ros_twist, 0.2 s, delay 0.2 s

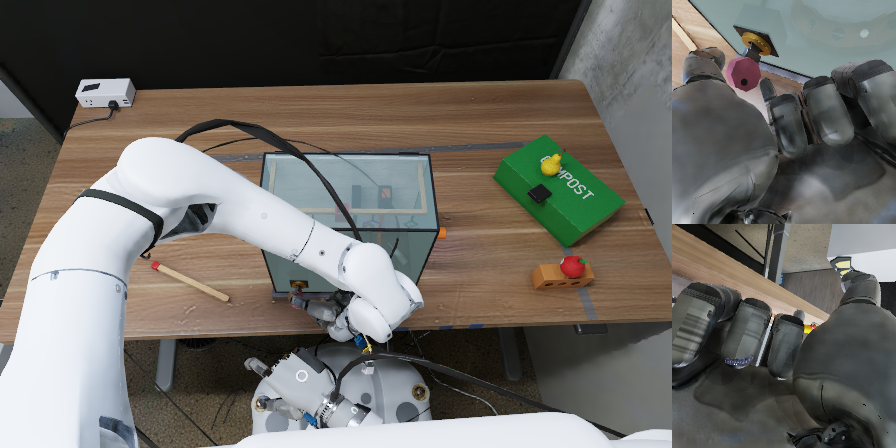R 196 165 14, 25 48 -84, -86 -29 -43, 53, tips -67 -135 231, -66 -199 232, -28 -145 132, -7 -147 129, 13 -153 122. L 335 80 82, 75 61 -23, 6 -41 -91, 45, tips -70 141 219, -71 197 220, -33 152 123, -12 153 120, 8 160 113. Camera 33 31 868, 51 -3 -86, -7 -100 0

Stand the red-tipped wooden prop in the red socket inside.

right_twist: {linear: {x: -0.029, y: -0.135, z: 0.030}, angular: {x: 0.02, y: 0.01, z: -0.22}}
right_gripper: {position: 0.035}
right_thumb: {thumb_x: 0.000, thumb_y: 0.000, thumb_z: 0.000}
right_index: {index_x: 0.000, index_y: 0.000, index_z: 0.000}
right_middle: {middle_x: 0.000, middle_y: 0.000, middle_z: 0.000}
right_ring: {ring_x: 0.000, ring_y: 0.000, ring_z: 0.000}
right_little: {little_x: 0.000, little_y: 0.000, little_z: 0.000}
left_twist: {linear: {x: 0.006, y: -0.006, z: 0.010}, angular: {x: 0.00, y: -0.02, z: -0.01}}
left_gripper: {position: 0.048}
left_thumb: {thumb_x: 0.000, thumb_y: 0.000, thumb_z: 0.000}
left_index: {index_x: 0.000, index_y: 0.000, index_z: 0.000}
left_middle: {middle_x: 0.000, middle_y: 0.000, middle_z: 0.000}
left_ring: {ring_x: 0.000, ring_y: 0.000, ring_z: 0.000}
left_little: {little_x: 0.000, little_y: 0.000, little_z: 0.000}
